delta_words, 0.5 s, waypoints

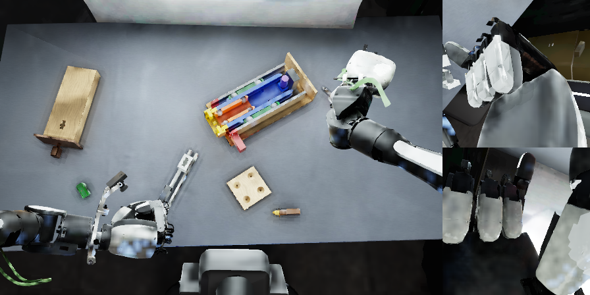R 280 797 390, -31 84 44, -65 15 -74, 43, tips 38 105 70, 40 38 78, 25 72 4, 39 72 -9, 55 69 -26. L -159 810 108, 11 96 25, 90 1 -43, 10, tips 31 -87 66, 31 -52 66, 17 -69 6, 32 -69 -7, 46 -70 -20. Camera 867, -2 96 29, 100 2 0

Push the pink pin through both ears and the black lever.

R right 4 down 56 near 11 tipnear 3 cw 2 tipright 1 close 4t500500500i500500500 L right 0 tipaway 0 close 10t500500500i500500500
